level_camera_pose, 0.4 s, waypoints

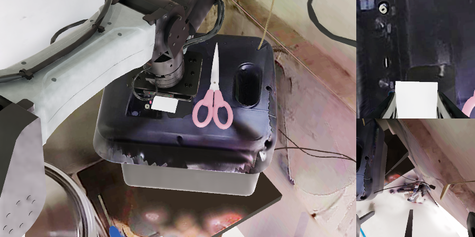R 282 429 393, -1 87 50, 100 1 0, 98. L -11 598 483, 5 93 37, 99 1 -16, 39. Camera 822, 1 82 58, 100 -1 0
R570607348499587550600501500098 L497650371505593537599501484039

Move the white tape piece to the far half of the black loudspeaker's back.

L501643380507593535598500481037
